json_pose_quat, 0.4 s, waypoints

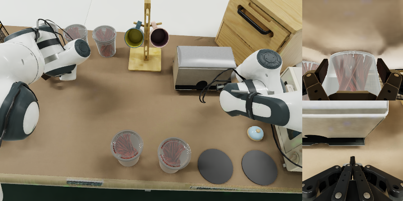R 547 -320 70, 30 1 -95, 4 -100 0, 0. L 675 479 13, 26 66 -70, -93 36 0, 86. Camera 2 6 857, 53 -1 -85, 3 -100 4
{"right": {"position": [0.547, -0.320, 0.070], "rotation": [0.004, -0.988, -0.020, -0.153], "gripper": 0.000}, "left": {"position": [0.675, 0.479, 0.013], "rotation": [0.317, -0.522, 0.762, 0.217], "gripper": 0.086}}

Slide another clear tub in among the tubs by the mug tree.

{"right": {"position": [0.547, -0.320, 0.069]}, "left": {"position": [0.670, 0.476, 0.015], "rotation": [0.313, -0.524, 0.761, 0.220], "gripper": 0.088}}
